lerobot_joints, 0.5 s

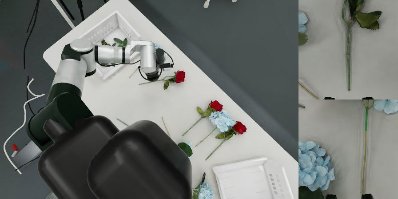R joints 46 -26 32 -139 38 57 20, 50 -248 140, 38 -24 -89, -88 -40 -27, 23. L joints -53 55 -46 -91 60 74 81, 384 234 158, 9 -6 -99, -55 -84 0, 24. Camera 153 20 1056, 13 13 -98, 72 -69 0
{"right_j1.pos": 46.3, "right_j2.pos": -26.5, "right_j3.pos": 31.9, "right_j4.pos": -139.3, "right_j5.pos": 37.7, "right_j6.pos": 57.1, "right_j7.pos": 19.5, "right_grip.pos": 27, "left_j1.pos": -52.8, "left_j2.pos": 55.3, "left_j3.pos": -45.6, "left_j4.pos": -90.7, "left_j5.pos": 59.7, "left_j6.pos": 73.9, "left_j7.pos": 80.7, "left_grip.pos": 28}

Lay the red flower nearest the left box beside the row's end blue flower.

{"right_j1.pos": 49.1, "right_j2.pos": -26.8, "right_j3.pos": 31.3, "right_j4.pos": -139.1, "right_j5.pos": 38.7, "right_j6.pos": 54.9, "right_j7.pos": 22.4, "right_grip.pos": 28, "left_j1.pos": -52.8, "left_j2.pos": 55.3, "left_j3.pos": -45.6, "left_j4.pos": -90.7, "left_j5.pos": 59.7, "left_j6.pos": 73.9, "left_j7.pos": 80.7, "left_grip.pos": 27}
